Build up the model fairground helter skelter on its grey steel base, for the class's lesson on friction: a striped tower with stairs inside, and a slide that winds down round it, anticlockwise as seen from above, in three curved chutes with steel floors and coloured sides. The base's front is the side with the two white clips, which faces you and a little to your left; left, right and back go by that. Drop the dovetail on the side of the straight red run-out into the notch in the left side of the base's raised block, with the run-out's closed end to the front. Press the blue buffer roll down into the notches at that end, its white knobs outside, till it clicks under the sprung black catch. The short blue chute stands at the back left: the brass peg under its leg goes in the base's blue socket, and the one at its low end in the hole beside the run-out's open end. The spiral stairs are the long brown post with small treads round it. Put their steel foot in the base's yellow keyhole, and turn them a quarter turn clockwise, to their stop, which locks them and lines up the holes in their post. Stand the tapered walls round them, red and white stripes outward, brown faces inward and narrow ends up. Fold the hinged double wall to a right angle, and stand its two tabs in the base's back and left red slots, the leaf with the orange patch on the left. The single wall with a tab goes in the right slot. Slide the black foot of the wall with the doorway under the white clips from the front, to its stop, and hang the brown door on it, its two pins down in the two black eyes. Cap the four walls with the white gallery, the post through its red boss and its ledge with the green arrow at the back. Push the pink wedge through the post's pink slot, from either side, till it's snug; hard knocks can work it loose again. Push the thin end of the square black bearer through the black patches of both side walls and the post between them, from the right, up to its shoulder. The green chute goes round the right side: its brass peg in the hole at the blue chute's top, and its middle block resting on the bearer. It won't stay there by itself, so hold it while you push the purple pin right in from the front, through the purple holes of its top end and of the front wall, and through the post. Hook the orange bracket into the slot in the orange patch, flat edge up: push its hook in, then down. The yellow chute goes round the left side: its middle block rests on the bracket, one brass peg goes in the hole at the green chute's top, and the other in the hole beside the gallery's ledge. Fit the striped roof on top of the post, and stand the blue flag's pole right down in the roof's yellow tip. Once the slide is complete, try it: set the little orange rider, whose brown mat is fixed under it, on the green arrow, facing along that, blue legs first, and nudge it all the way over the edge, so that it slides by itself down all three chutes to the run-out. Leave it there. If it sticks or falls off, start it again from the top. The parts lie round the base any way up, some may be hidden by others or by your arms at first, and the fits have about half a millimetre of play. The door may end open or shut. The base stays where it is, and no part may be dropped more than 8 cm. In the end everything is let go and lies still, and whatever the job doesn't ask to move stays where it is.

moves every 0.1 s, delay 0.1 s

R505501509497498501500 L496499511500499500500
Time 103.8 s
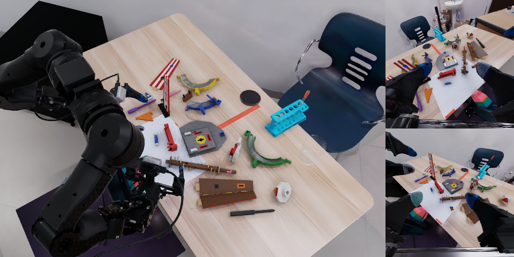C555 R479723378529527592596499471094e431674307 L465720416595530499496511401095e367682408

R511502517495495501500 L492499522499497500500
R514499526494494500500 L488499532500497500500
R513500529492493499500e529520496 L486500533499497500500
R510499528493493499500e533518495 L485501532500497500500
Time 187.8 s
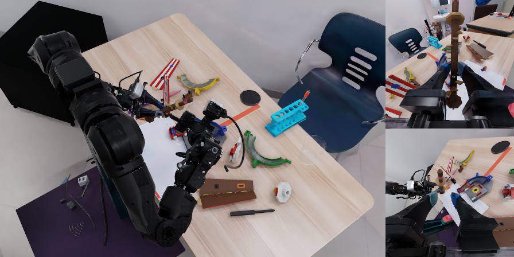C555 R496707408478545586578561488029e481692316 L478729427596519480477514404015e387687450

R498496511501498503500
R496500510500498503500e496514518
R495500510500498502500e493517521
R498499508501499502500
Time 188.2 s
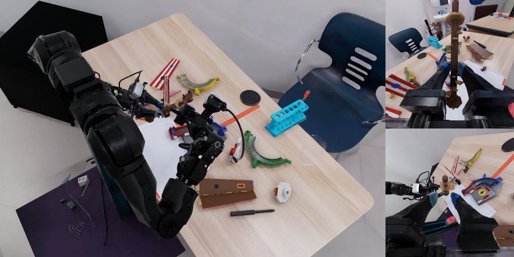C555 R495706412472544585576565492029e481697322 L478729427596519480477514404015e387687450

R499500507
R499502507
R497503507e491511515
R498502506e490511516
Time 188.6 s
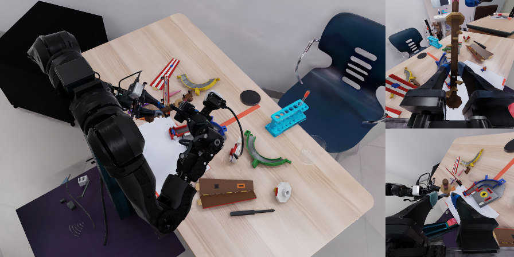C555 R494707415471543585575565492029e480700327 L478729427596519480478514404015e387687450

R500499504
hold
hold
hold
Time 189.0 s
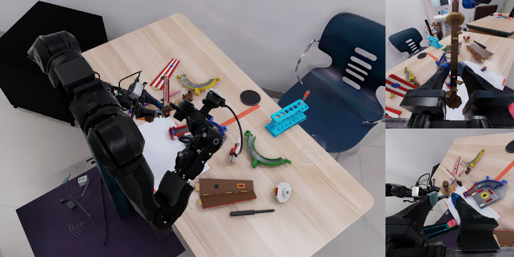C555 R494707416471543586575566493029e478702330 L478729427596519480478514404015e387687450

hold
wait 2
R498503505
R497507509500500501500
R497505507
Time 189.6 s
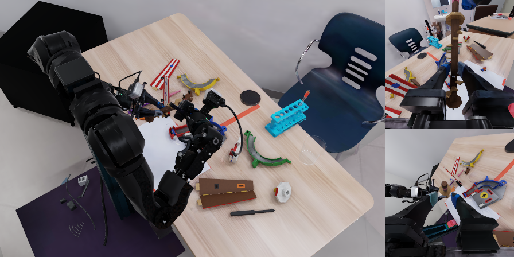C555 R494708417471543585575566492029e477703331 L478729427596519480478514404015e387687450

R498503507
R498502508e496505510
R497502508e495505511
R497502507
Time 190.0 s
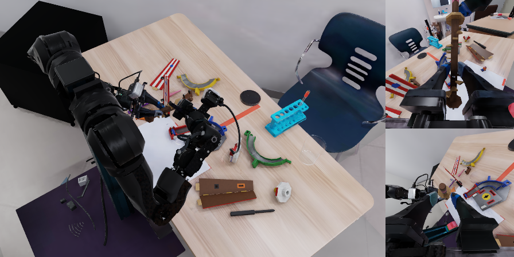C555 R492710420471543586574566492029e476704334 L478729427596519480478514404015e387687450

R499503506
R498502506
R498501506
R499500505
